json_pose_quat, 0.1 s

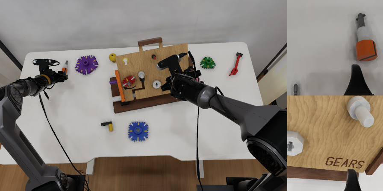R 391 -103 200, 57 -9 -82, 28 -91 30, 42. L 506 468 59, 69 0 -72, 0 -100 0, 45. Camera 14 -10 873, 41 6 -91, 2 -100 -6
{"right": {"position": [0.391, -0.103, 0.200], "rotation": [0.103, 0.936, 0.182, 0.283], "gripper": 0.042}, "left": {"position": [0.506, 0.468, 0.059], "rotation": [0.002, -0.928, 0.000, -0.373], "gripper": 0.045}}

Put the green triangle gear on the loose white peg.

{"right": {"position": [0.406, -0.125, 0.193], "rotation": [0.092, 0.948, 0.151, 0.263], "gripper": 0.043}, "left": {"gripper": 0.044}}
